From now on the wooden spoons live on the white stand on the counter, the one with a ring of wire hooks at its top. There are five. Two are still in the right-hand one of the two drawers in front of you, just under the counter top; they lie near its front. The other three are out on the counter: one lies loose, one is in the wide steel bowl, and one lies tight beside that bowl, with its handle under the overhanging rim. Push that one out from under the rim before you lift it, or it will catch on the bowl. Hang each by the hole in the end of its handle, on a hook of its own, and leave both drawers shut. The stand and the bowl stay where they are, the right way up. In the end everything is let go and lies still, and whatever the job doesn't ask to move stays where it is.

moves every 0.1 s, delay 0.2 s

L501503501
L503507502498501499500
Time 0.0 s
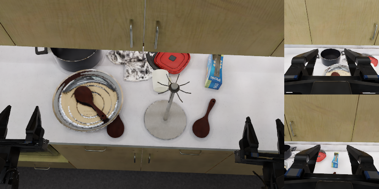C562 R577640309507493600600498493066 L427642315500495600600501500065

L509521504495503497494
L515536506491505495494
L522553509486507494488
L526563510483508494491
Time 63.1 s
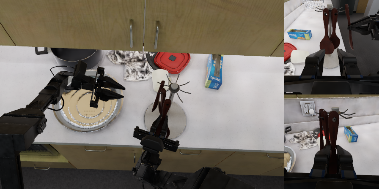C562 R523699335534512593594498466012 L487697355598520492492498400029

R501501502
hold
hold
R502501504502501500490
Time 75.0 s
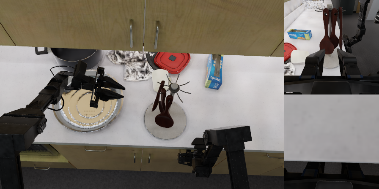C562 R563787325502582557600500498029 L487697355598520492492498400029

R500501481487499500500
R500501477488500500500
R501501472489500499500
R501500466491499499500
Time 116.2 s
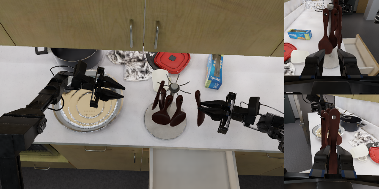C562 R553697344407512535535500594012 L487697355598520492492498400029

R494506505
R495506505
R497503503
R499502501
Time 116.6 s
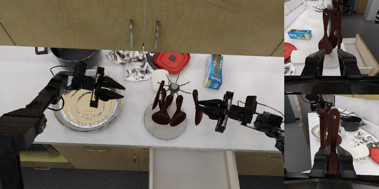C562 R551698345407511535535500594012 L487697355598520492492498400029

hold
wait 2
R497502501
R495502502
R494503501
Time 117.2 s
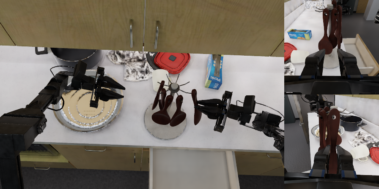C562 R551699346407512535535500594012 L487697355598520492492498400029

R493503501
R493503502
R494503502
R497501501
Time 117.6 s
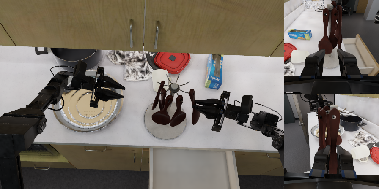C562 R549700346407512535535500594012 L487697355598520492492498400029

hold
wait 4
R495501501501500503490
R491503503502500505490
R488503502502499508490
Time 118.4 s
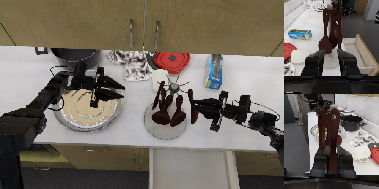C562 R548700347407511535536500593012 L487697355598520492492498400029

R488502502502499508490
R490502502502499508490
R492501502503500507490
R492501502503500507490
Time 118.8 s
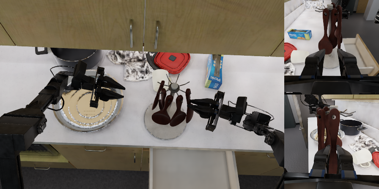C562 R545701348406503535535500594012 L487697355598520492492498400029

R492501502502500508490
R493501501501500506490
R496500500501500503490
hold
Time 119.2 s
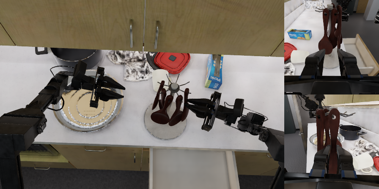C562 R542702349407494536536500593012 L487697355598520492492498400029

hold
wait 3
R499500499500499500514
hold
hold
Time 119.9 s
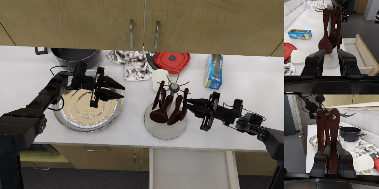C562 R542702349407492536536500593013 L487697355598520492492498400029

R501501499499500500493
R501501499499500500504
R501500500500500500507
R501501499500500500507
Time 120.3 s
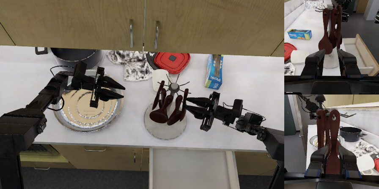C562 R541702349407492535535499594022 L487697355598520492492498400029

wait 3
R504500499
R507499498
R519501491495500499500
R530503484491499498500
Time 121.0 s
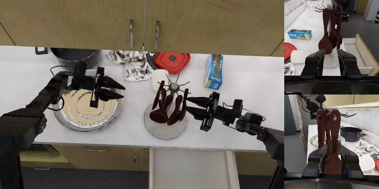C562 R541702349406492534535499594028 L487697355598520492492498400029

R531505478484499496500
R525504477480498494500
R514505476478498492500
R508507476477498491500
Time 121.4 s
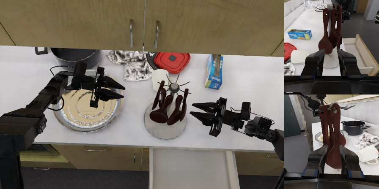C562 R549705343406499533533513594028 L487697355598520492492498400029

R505508477478498491500
R502509478478499490500
R501510478478500489500
R500510478478500489500
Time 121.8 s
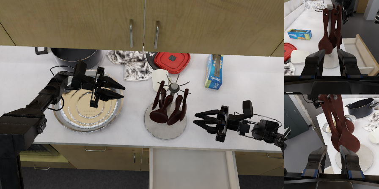C562 R551709335405516527532538587028 L487697355598520492492498400029

R499511478479500488500
R497512477479500487500
R496512476480501486496
R495512475480501486500
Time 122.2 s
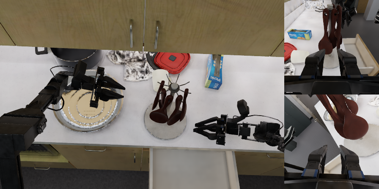C562 R551714328408534520538557573028 L487697355598520492492498400029

R496513475481502485500
R496514475481502485500
R496514474482502483500
R497515473483503483500
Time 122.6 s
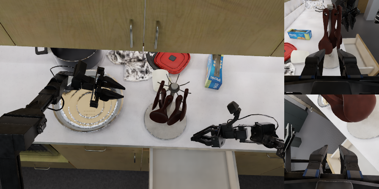C562 R550719319416553510549568554025 L487697355598520492492498400029

R497515473484503482500
R498515473485504481500
R497516472487504480500
R497518470488503479500
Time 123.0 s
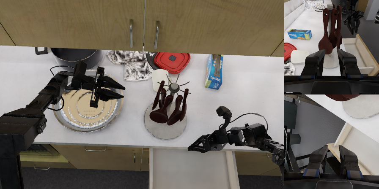C562 R548725311428569499565568534025 L487697355598520492492498400029

R496520467489503478494
R497519467490504477494
R498521466493504476489
R498522465495503476492
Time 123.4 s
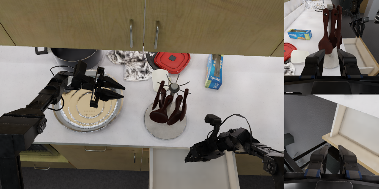C562 R546731300447584489582554518022 L487697355598520492492498400029

R497524461498502475495
R497525459500502475500
R497527456503500476500
R497530453505498478500
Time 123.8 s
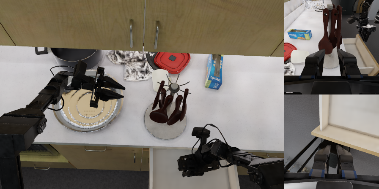C562 R545739288473595483596529507013 L487697355598520492492498400029

R498532452506496483500
R498533452507495486500
R499535456506497491500
R499537459505497495500
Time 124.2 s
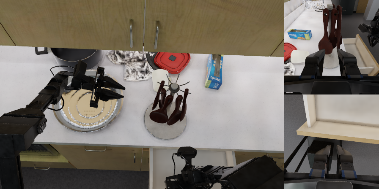C562 R542749273497599488600503505013 L487697355598520492492498400029

R501538468503501498500
R503538474501504500500
R504533482500503502500
R504528488500503503500
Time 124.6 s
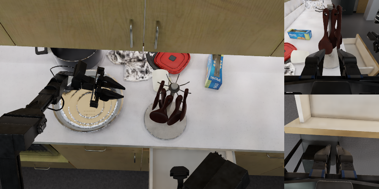C562 R539762262504600495600496503013 L487697355598520492492498400029

R501520494500503503500
R501514496500502502500
R502508497
R502504498
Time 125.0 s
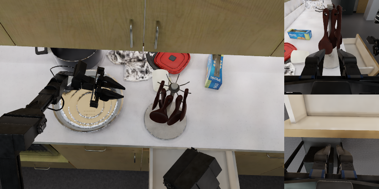C562 R540771259501600495600499499013 L487697355598520492492498400029

R502502498
R502501498
R503501498
R503501497
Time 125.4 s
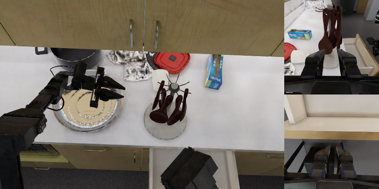C562 R540772259500600495600500498013 L487697355598520492492498400029

R503500497
R502500498
R502500498
R503500498
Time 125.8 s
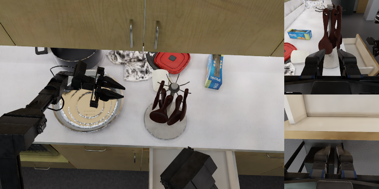C562 R540773259500600496600500498013 L487697355598520492492498400029

R502499499
R502500499
hold
R502499499
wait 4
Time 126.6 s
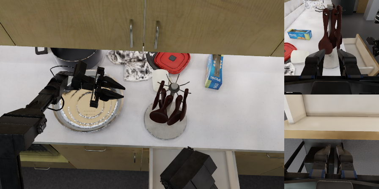C562 R540773258500600495600500498013 L487697355598520492492498400029

R499501515505502501500
R500502530509505503500
R498502529508505503500
R498503533510504503500
R495504541513503503500
R494504538512504503500
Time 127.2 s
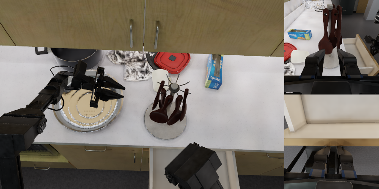C562 R542773264499600501600501496013 L487697355598520492492498400029

R493504543514504502500
R494504546515501501500
R493503538513501501500
R493504543514501501500
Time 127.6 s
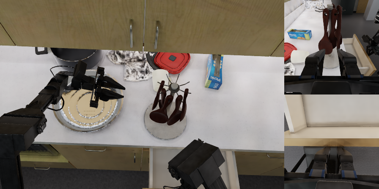C562 R542774274499599514600501496012 L487697355598520492492498400029

R493505546516499499500
R494504539513500500500
R493505543515501501500
R494508546516500501500
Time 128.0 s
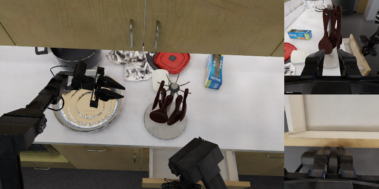C562 R542776285501596527600500498012 L487697355598520492492498400029

R493506539513500501500
R493506543515501502500
R494508546517501502500
R494506538514501502500
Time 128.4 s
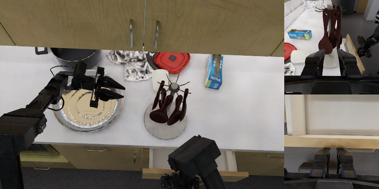C562 R543778295502592539600499498012 L487697355598520492492498400029

R494505543515501502500
R494507547517500502500
R494509550518500501500
R494507550517501502500
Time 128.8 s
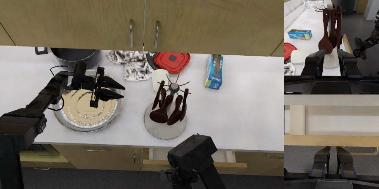C562 R543782305502586551600498498012 L487697355598520492492498400029

R494503540513501502500
R494501534511501502500
R494501530509500502500
R494500528509500501500
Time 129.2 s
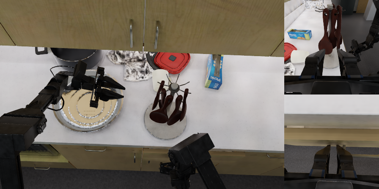C562 R543786317502578563600499498012 L487697355598520492492498400029

R494498524507500501500
R494496523506501502500
R495496521504501502500
R494495522504500502500
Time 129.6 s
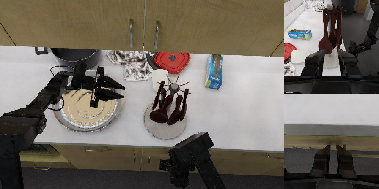C562 R543787321503575566600498498012 L487697355598520492492498400029

R495495522504500502500
R495494522504500502500
R494494523504500501500
R494494520504500501500
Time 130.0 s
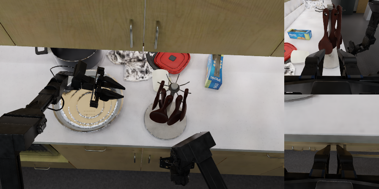C562 R543788324502575567600499498012 L487697355598520492492498400029

R494493518504501502500
R494492516504501502500
R494492515504500502500
R494493515505500502500
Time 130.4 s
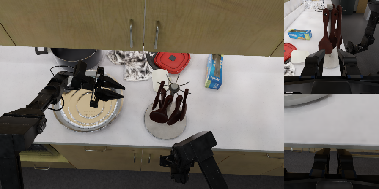C562 R543788326503575566600498498012 L487697355598520492492498400029

R494492515505500502500
R495493514504500501500
R495494511503500501500
R496495506
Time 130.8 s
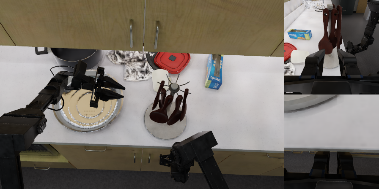C562 R543788327503574567600499498012 L487697355598520492492498400029

R497495504
R497496504
R497496503
R497496503
R497496503
R497496504
R497496503
R497496504
R497496504
R497496503
R497496503
R497496503
R497494491
R497491479
R498483467499500500500
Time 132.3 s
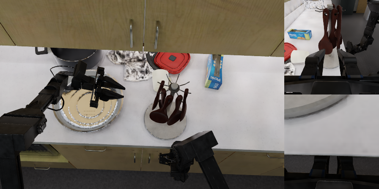C562 R543787328502573568600499497012 L487697355598520492492498400029

R498478457496499500500
R499472455494499500500
R501468456494499499500
R502478469495499499500
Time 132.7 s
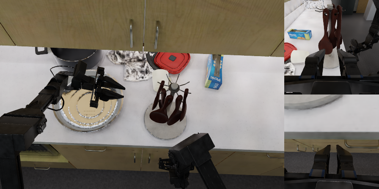C562 R542781320502572569600500497012 L487697355598520492492498400029

R503490480496499499500
R505500487497500498500
R504502489497500498500
R504502489497500498500
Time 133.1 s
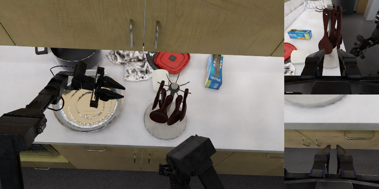C562 R541773314501574568600501498012 L487697355598520492492498400029

R503502489497499499500
R502501492
R501501496
R500500498
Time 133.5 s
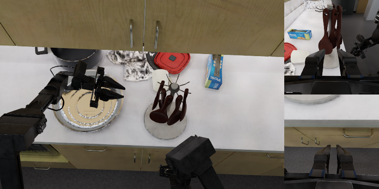C562 R542774312502575566600500498012 L487697355598520492492498400029

R500501498
hold
hold
hold
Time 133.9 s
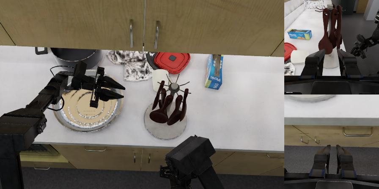C562 R542774311502575566600500498012 L487697355598520492492498400029

R500500500500501500538
R501500500500501500538
R500500500500500500525
R500500500500500499506
hold
